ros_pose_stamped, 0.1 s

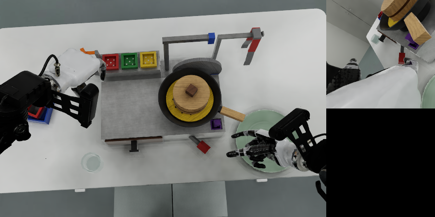R 279 -157 127, 7 95 -31, 55 -30 -78, 86, tips 0 100 197, 7 198 203, -15 120 159, -37 126 154, -58 132 150. L 425 153 210, -3 -25 -97, 91 -40 8, 27, tips 6 105 200, 7 166 213, 18 115 159, 40 119 155, 62 123 151. Camera 150 -4 866, 30 1 -95, -5 -100 -3
right_pose: {position: {x: 0.2785, y: -0.1567, z: 0.1274}, orientation: {x: -0.782, y: -0.211, z: -0.194, w: 0.554}}
right_gripper: {position: 0.0855}
right_thumb: {thumb_x: -0.0001, thumb_y: 0.1000, thumb_z: 0.1969}
right_index: {index_x: 0.0067, index_y: 0.1981, index_z: 0.2032}
right_middle: {middle_x: -0.0154, middle_y: 0.1204, middle_z: 0.1593}
right_ring: {ring_x: -0.0370, ring_y: 0.1261, ring_z: 0.1543}
right_little: {little_x: -0.0585, little_y: 0.1322, little_z: 0.1504}
left_pose: {position: {x: 0.4248, y: 0.1528, z: 0.2097}, orientation: {x: 0.833, y: 0.538, z: -0.081, w: 0.101}}
left_gripper: {position: 0.0270}
left_thumb: {thumb_x: 0.0058, thumb_y: 0.1050, thumb_z: 0.1998}
left_index: {index_x: 0.0071, index_y: 0.1665, index_z: 0.2128}
left_middle: {middle_x: 0.0183, middle_y: 0.1147, middle_z: 0.1592}
left_ring: {ring_x: 0.0405, ring_y: 0.1193, ring_z: 0.1552}
left_little: {little_x: 0.0623, little_y: 0.1231, little_z: 0.1510}

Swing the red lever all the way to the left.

right_pose: {position: {x: 0.2720, y: -0.1175, z: 0.1016}, orientation: {x: -0.765, y: -0.154, z: -0.183, w: 0.598}}
right_gripper: {position: 0.0908}
right_little: {little_x: -0.0584, little_y: 0.1322, little_z: 0.1503}
left_pose: {position: {x: 0.4274, y: 0.2202, z: 0.2127}, orientation: {x: 0.815, y: 0.567, z: -0.067, w: 0.095}}
left_gripper: {position: 0.0330}
left_thumb: {thumb_x: 0.0058, thumb_y: 0.1055, thumb_z: 0.1998}
left_index: {index_x: 0.0071, index_y: 0.1658, index_z: 0.2128}
